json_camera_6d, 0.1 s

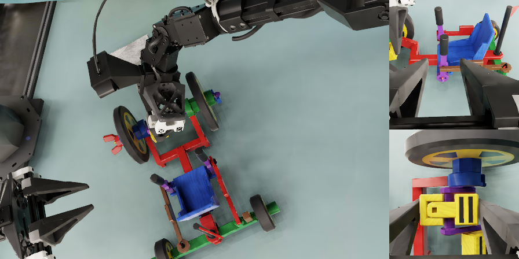R -71 -10 723, -19 65 73, -28 -75 60, 50. L -177 110 612, 94 -32 12, 34 83 -45, 29. Camera 707, -27 -36 -89
{"right": {"position": [-0.071, -0.010, 0.723], "rotation": [-0.941, 0.092, -0.325, -0.279, -0.753, 0.596], "gripper": 0.050}, "left": {"position": [-0.177, 0.110, 0.612], "rotation": [-0.044, -0.460, -0.887, 0.343, 0.827, -0.446], "gripper": 0.029}}

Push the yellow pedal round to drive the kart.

{"right": {"position": [-0.075, -0.019, 0.727], "rotation": [-0.941, 0.096, -0.325, -0.281, -0.757, 0.591], "gripper": 0.039}, "left": {"position": [-0.177, 0.110, 0.612], "rotation": [-0.044, -0.459, -0.887, 0.345, 0.827, -0.444], "gripper": 0.030}}
